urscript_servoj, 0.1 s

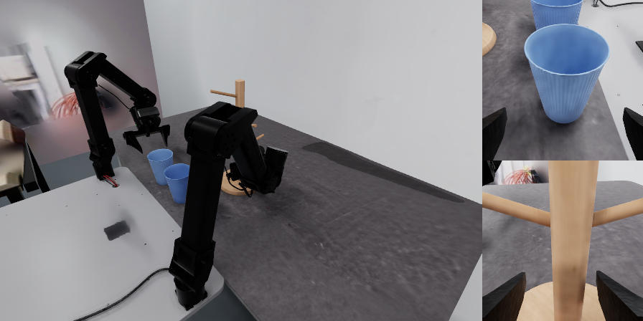R joints 15 106 44 38 -64 -23, 348 -68 93, 18 96 -20, 98 -19 0, 56. L joints 16 91 45 -83 55 133, 166 207 103, -13 -89 -43, -99 14 2, 88. Camera -140 -642 554, 56 65 -52, 76 -65 0
servoj([0.2600, 1.8539, 0.7748, 0.6602, -1.1095, -0.4015]) # right
rq_move(94) # right
servoj([0.2851, 1.5877, 0.7875, -1.4411, 0.9685, 2.3149]) # left
rq_move(1) # left

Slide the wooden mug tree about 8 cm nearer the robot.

servoj([0.2993, 1.8874, 0.7961, 0.7226, -1.0518, -0.3555]) # right
rq_move(0) # left
